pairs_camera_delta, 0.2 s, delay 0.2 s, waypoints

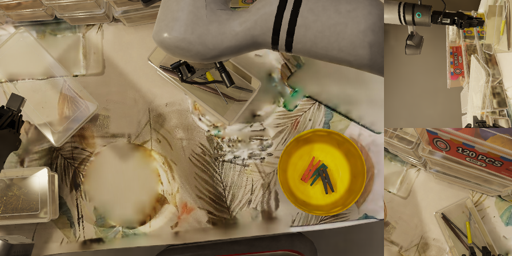R 23 -87 790, 6 7 100, 89 -46 -2, 17. L -239 -35 757, 39 -91 13, 9 18 98, 2. Camera 856, -10 -15 -98

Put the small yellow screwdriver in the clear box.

R: position x=+39 y=+17 z=-28 rotation rx=-1.2 ry=+1.4 rz=+5.3 grip=-1 | L: position x=+10 y=-1 z=+0 grip=-2
